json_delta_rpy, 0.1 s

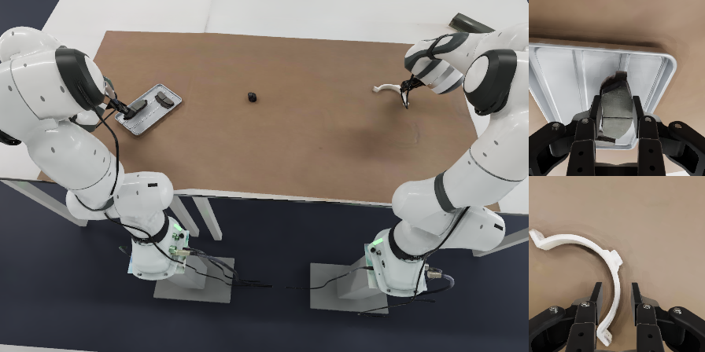R 617 -491 44, 35 15 -93, 41 -91 0, 30. L 428 586 40, 33 -19 -93, 51 86 0, 34. Camera -285 29 969, 45 2 -89, 6 -100 1

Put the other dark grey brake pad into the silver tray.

{"right": {"position": {"x": 0.1, "y": 0.1, "z": -5.1}}, "left": {"position": {"x": 0.0, "y": 0.9, "z": -3.8}, "grip": 0.00}}
